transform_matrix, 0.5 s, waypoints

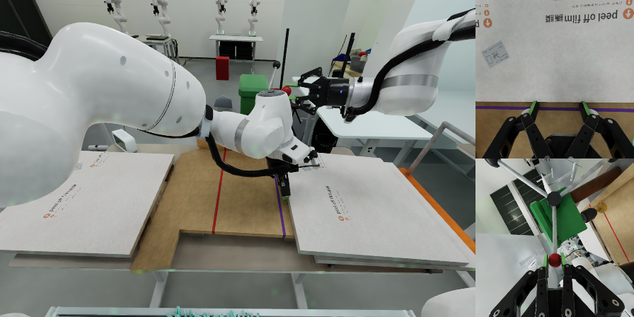R 541 -158 361, 36 92 -14, -39 2 -92, 33. L 405 -167 71, -1 -26 -97, -100 4 0, 82. Camera -72 8 576, 79 -3 -62, -1 -100 3
right matrix: 0.845 -0.393 0.363 0.541 -0.387 0.019 0.922 -0.158 -0.369 -0.920 -0.135 0.361; gripper: 0.033
left matrix: -0.038 -0.999 -0.007 0.405 -0.965 0.039 -0.258 -0.167 0.258 -0.003 -0.966 0.071; gripper: 0.082

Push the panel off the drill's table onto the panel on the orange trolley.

right gripper: 0.000
left matrix: -0.037 -0.999 -0.009 0.401 -0.965 0.038 -0.261 -0.234 0.261 -0.001 -0.965 0.087
